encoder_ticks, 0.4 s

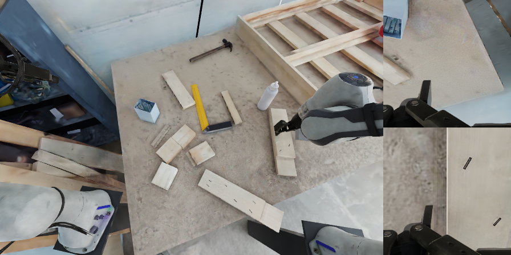R joints 6 7 11 -150 -1 157 16, 415 -344 45, -1 1 -100, -1 100 1, 88. L joints 3 -62 9 -160 5 127 5, 350 539 384, 48 0 -88, -1 100 0, 88. Camera 70 9 684, 47 13 -88, 14 -99 -7
2112,2129,2172,342,2039,3834,2225,88,2078,1338,2148,227,2106,3489,2105,88

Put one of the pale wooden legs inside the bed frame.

2117,2130,2171,347,2018,3835,2251,88,2078,1338,2148,227,2106,3489,2105,88
